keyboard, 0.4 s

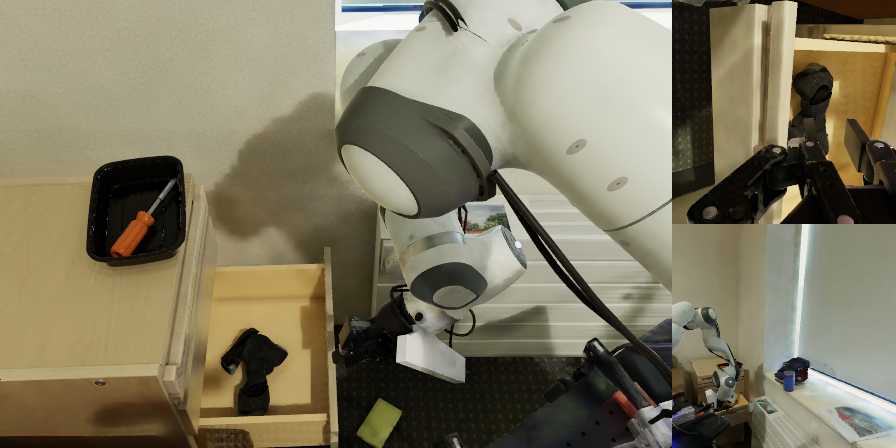R 15 887 484, -68 73 -10, -72 -68 -9, 26. Camera 741, 0 75 66, 100 0 0

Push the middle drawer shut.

> d31 f83 s27 q1 j4 x1
